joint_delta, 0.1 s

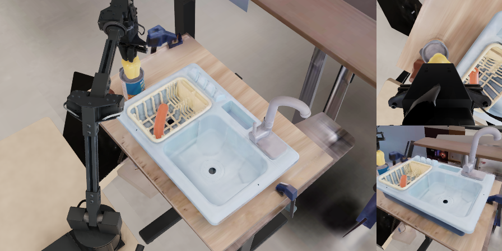R joints 43 27 -37 -1 99 13, 296 272 140, -2 -2 -100, 50 -87 0, 3. Camera -91 -423 943, 37 44 -82, 77 -64 0

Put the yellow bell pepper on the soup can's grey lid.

R512502492498494512497
